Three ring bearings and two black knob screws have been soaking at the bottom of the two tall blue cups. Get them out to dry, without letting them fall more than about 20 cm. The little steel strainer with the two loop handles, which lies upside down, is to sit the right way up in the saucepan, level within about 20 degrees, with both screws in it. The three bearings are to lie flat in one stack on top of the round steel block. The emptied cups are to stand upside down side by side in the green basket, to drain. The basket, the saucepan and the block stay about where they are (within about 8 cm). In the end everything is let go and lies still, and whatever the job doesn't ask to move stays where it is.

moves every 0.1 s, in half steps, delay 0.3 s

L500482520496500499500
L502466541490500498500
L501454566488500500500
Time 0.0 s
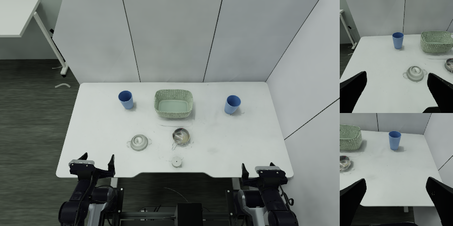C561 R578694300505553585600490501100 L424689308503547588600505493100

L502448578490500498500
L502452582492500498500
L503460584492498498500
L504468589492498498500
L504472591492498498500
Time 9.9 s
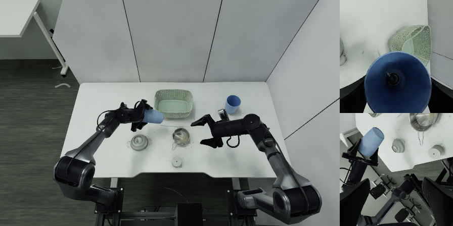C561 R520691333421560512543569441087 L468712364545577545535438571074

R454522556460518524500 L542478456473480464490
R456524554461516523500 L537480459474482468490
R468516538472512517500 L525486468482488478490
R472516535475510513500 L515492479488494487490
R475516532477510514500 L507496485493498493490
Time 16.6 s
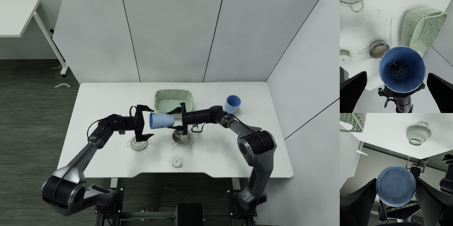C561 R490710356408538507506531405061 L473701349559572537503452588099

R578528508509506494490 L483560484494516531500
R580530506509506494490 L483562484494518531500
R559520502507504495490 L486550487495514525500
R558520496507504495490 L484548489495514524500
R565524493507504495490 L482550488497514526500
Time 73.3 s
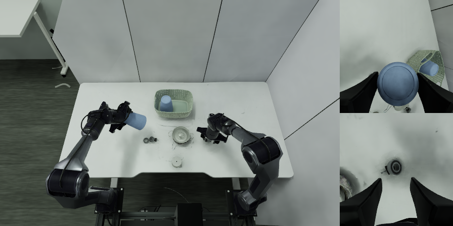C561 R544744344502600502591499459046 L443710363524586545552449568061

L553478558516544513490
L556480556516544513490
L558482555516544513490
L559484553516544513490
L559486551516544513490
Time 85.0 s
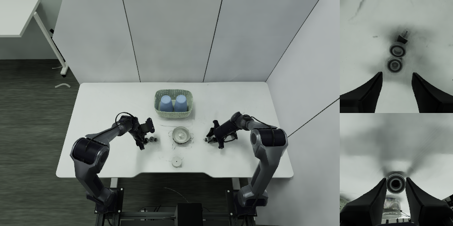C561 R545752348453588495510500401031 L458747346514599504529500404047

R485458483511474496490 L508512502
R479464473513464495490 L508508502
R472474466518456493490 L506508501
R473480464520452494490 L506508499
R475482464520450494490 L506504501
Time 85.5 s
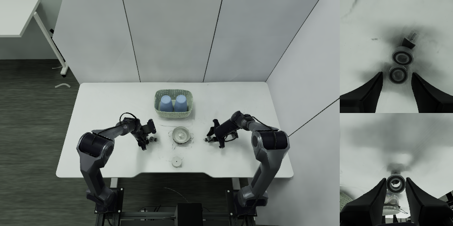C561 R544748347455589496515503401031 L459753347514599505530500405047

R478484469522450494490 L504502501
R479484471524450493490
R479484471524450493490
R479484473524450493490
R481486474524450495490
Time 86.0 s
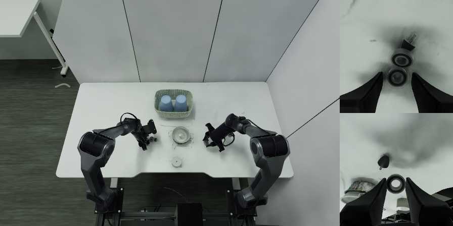C561 R539746340459591492544512411031 L460754347514599504531500405047

R483486474524450495490
R483486472524450495490
R483486472524450495490
R483486472523450497490
R485486474525450497490
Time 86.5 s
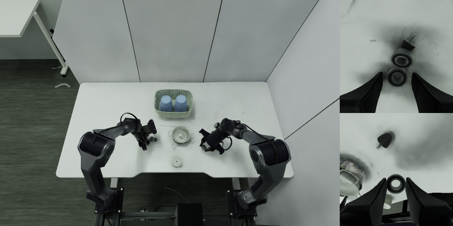C561 R535744333464593492570521432031 L460754347514599504531500405047

R487486475525450497490
R486486477525450497490
R486486477523450497490
R486486481523450497490
R483488482523450497490
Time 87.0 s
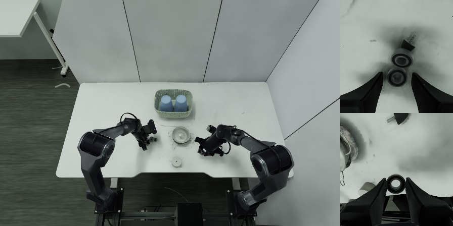C561 R532743326468595493588526461031 L460754347514599504531500405047

R480490490525450497490
R476492497525450497490
R473492501525450499490
R473490503523450499490
R471490502523448499490
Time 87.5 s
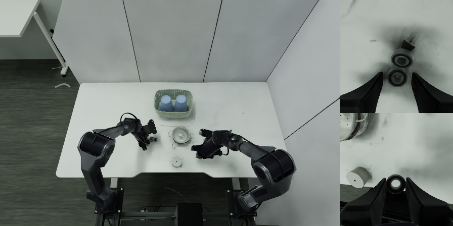C561 R529742322472596495596528494031 L460754347514599504531500405047

R469490504525448499490
R464488507525450499490
R464488507524450501490
R462488506524450501490
R462490505524450501490
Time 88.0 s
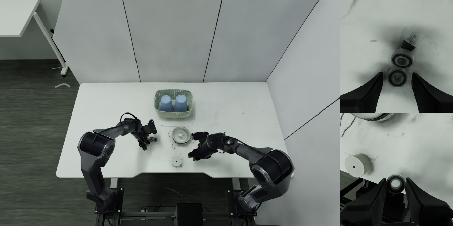C561 R525742320474597497592526529031 L460754347514599504531500405047

R461490502525450499490
R461490502525450499490
R459490502524448501490
R459488502524448501490
R457488499524448501490
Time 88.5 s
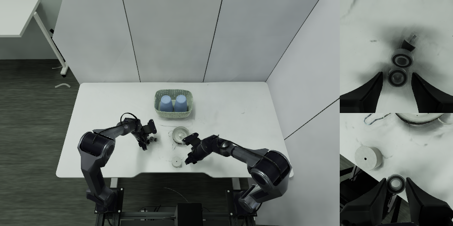C561 R519742319475597501578520559031 L460754347514599504531500405046

R457488499522452501490
R467488501518466502490
R471488502516470503490
R471488502516470503490
R469488502516470503490
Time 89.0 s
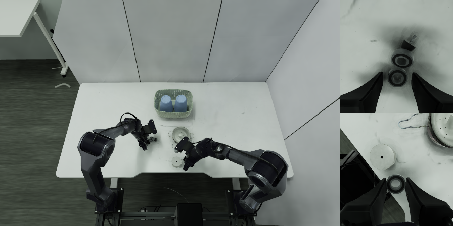C561 R513742316474597504555511583031 L460754347514599504531500405046

R473488503514474503490
R473488503514476503490
R473488503514476503490
R471488502514474503490
R476488505512482502490
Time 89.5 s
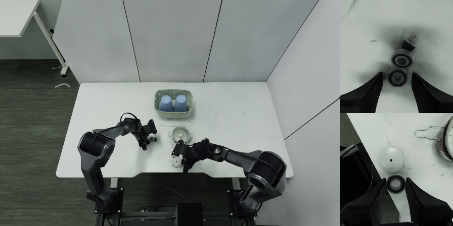C561 R510741315473596505541507591031 L460754347514599504531500405046

R480490506510488502490
R484490507508494502490
R484490507505494503490
R486490509505496503490
R486490509505496503490
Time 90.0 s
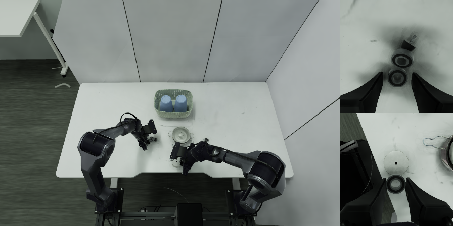C561 R508741314473596506531503595031 L460754347514599504531500405046

R489490506
R493494503
R498498502
R498498502
hold
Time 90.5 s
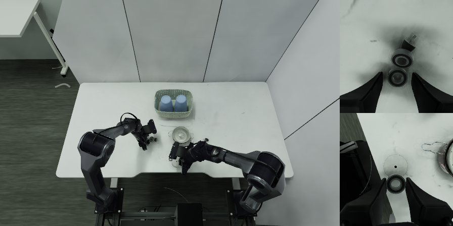C561 R507740315472596507529501596031 L460754347514599504531500405046

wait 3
R489510502
R483516505
R478520506
R485516505
R487514503
R491516504
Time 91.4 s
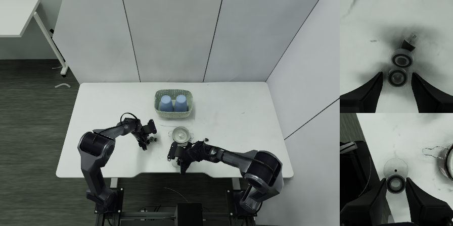C561 R505741316472596508528500596031 L460754347514599504531500405046

R491516502
R491518502
R489516502
R491516502
R494510501
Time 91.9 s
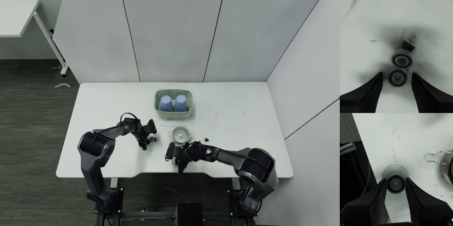C561 R502744317472596508528500596031 L460754347514599504531500405046

R496506499
hold
hold
hold
hold
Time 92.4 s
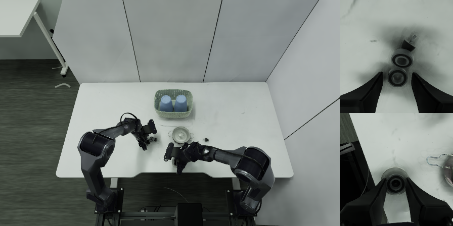C561 R501747317472596508527500596031 L460754347514599504531500405046

R500500498498502502516 L500500500500500500460
R500498498498502502516 L500500500500500500460
R509480504500502500513 L500498500500500500469
R518462510500498498500 L500494500500500500471
R543458519501494494500 L504480491500500500471
R567462532504490491500 L508468483500500500471
R581472535504488489500 L508458479
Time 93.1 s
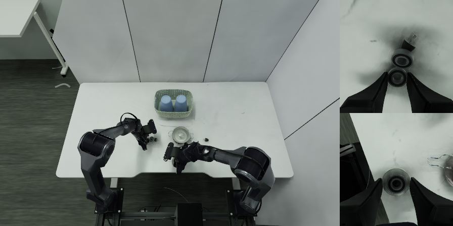C561 R501746317471595508528501596045 L460754347514599504531500405031

R589482533503486486500 L510458459
R597492524501484486500 L512462439498502502490
R602496521499484485500 L515466426
R577496512500488488500 L508476440
R571500521498486489500 L517480446497502504490
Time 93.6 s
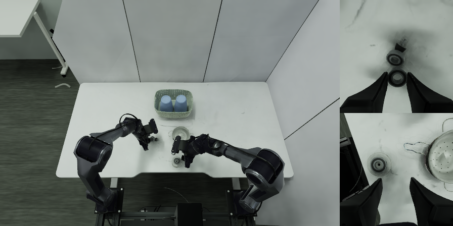C561 R512739324474596508524498597045 L463747345516599506530501405031

R571502533498484489500 L527480446
R577504542496482489500 L533480439497504504490
R571508551494484489500 L544482446
R568514557494484491500 L554486454498502502490
R566518558493484493500 L563486462498502502490
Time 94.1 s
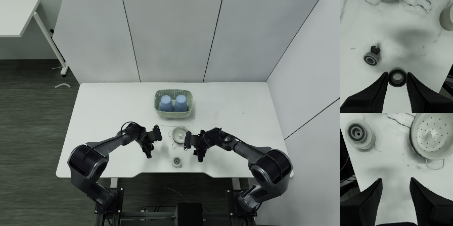C561 R526739330479598508515496599045 L468742334515599505528501404031

R551514541493486494500 L548488477
R548512532493488494500 L548490473500502502490
R546510526493490496500 L549494469
R544510525493492496500 L552492468
R541510521495492497500 L544494472500502502490
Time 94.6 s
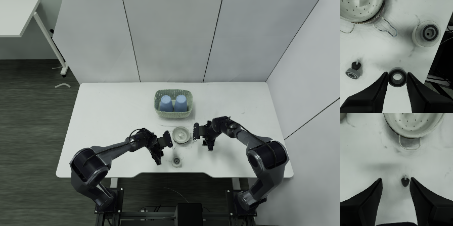C561 R537742343483598504506497600045 L480739325516599504525500403031

R527506508495494497500 L524496482
R516504499494496499500 L517498485
R510502492 L515498485
R510502492 L517498485
R510500492 L515498487
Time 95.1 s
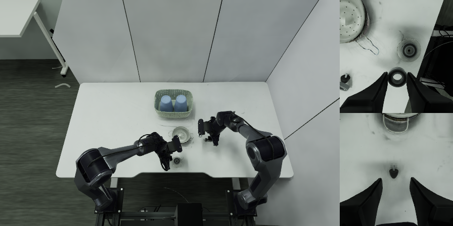C561 R543743348484599502501498600045 L490738320516599504524500403031

R508500491 L510498490
R506500493 L510498490
R503500496 L510498490
L510498490500500502490
L505500495
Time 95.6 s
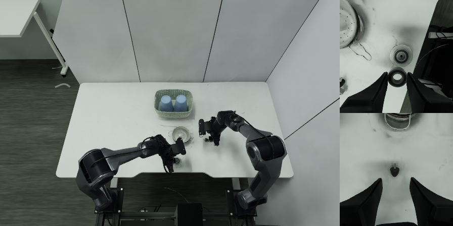C561 R544743348485599500500500600045 L494737317516599504523500403031

hold
hold
hold
hold
hold
